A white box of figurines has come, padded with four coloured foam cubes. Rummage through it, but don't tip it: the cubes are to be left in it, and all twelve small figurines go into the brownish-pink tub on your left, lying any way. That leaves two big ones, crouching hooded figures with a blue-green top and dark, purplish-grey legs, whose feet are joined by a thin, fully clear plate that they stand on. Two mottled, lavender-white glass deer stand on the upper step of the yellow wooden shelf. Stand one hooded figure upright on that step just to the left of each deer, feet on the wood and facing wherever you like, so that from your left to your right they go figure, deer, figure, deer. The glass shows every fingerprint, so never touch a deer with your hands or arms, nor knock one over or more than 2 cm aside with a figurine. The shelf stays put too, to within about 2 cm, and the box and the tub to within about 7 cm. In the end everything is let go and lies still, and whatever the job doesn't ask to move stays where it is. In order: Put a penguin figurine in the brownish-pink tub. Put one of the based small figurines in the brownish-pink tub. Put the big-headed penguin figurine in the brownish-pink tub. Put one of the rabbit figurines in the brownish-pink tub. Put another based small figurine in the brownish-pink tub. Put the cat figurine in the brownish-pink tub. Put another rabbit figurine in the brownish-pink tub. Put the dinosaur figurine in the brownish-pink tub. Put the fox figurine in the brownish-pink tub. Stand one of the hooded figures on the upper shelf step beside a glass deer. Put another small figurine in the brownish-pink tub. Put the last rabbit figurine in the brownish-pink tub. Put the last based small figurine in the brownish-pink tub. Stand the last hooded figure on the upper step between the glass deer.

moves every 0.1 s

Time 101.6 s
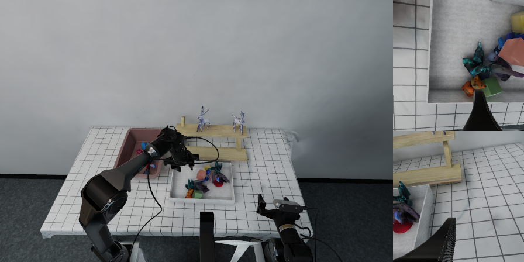C549 R581684321502538592599512493100 L493680346518598502598482504046

L512523470493508503500
L504516484495503502500
L502510492497501501500
L502505496
L502503496
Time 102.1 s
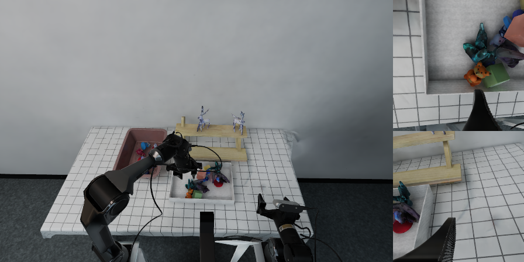C549 R581684321502538592599512493100 L494684341515599498599485500046

L502503496
L502503497
L502502497
L501501498
hold
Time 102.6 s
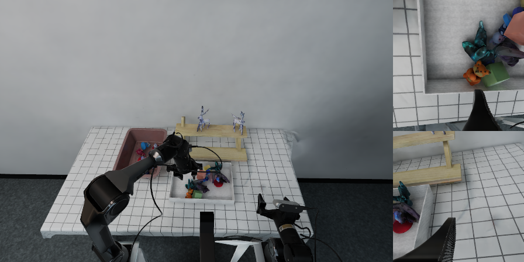C549 R581684321502538592599512493100 L495684341515599497599485500046

hold
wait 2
L501511499
L502523497501499501500
L503541494
L503553492502499502500
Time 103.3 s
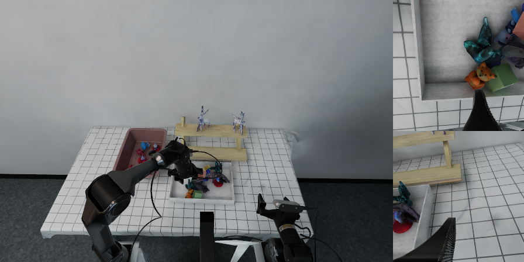C549 R581684321502538592599512493100 L496693338515599497599485499046

L503548495
L503538499
L503527503
L503521504
L501513503
